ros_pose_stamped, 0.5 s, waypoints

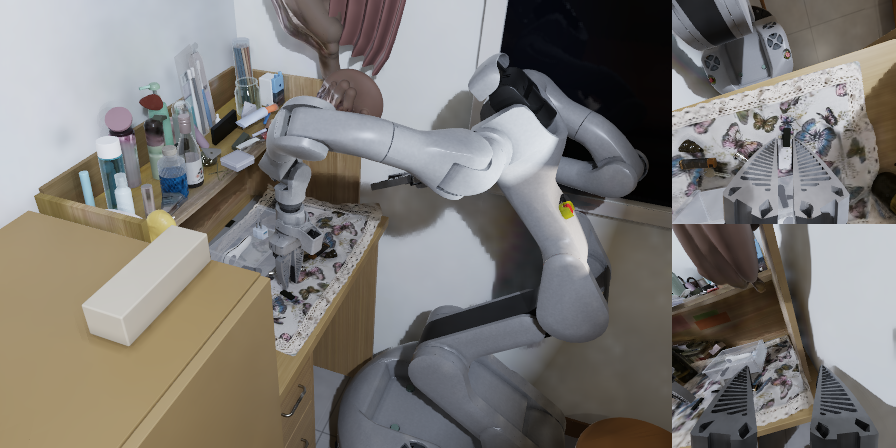R 327 -264 174, 91 0 -41, -12 -96 -27, 118. L 456 123 54, 6 -1 -100, 31 95 1, 24. Camera -124 1236 1090, 31 -77 -56, -93 -37 0
right_pose: {position: {x: 0.3267, y: -0.2645, z: 0.1745}, orientation: {x: -0.829, y: 0.125, z: -0.538, w: 0.081}}
right_gripper: {position: 0.1184}
left_pose: {position: {x: 0.4557, y: 0.1232, z: 0.0542}, orientation: {x: 0.155, y: 0.987, z: 0.001, w: 0.031}}
left_gripper: {position: 0.0244}

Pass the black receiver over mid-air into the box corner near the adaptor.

left_pose: {position: {x: 0.4462, y: 0.1294, z: 0.0470}, orientation: {x: 0.164, y: 0.986, z: -0.003, w: 0.021}}
left_gripper: {position: 0.0256}
